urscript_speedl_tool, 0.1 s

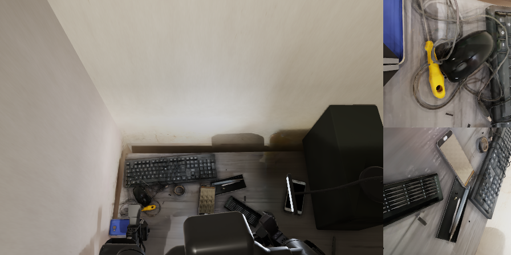R 228 1279 191, -47 67 58, 77 0 63, 107. L -239 1311 185, 0 89 45, 100 0 1, 2. Camera 1336, -2 90 44, 100 2 0

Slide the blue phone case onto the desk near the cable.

speedl(in_tool([0.000, 0.000, 0.000, 0.00, 0.00, 0.00]), a=5) # right
rq_move(0) # right
speedl(in_tool([0.019, 0.208, -0.004, -0.04, 0.00, -0.03]), a=5) # left
rq_move(255) # left
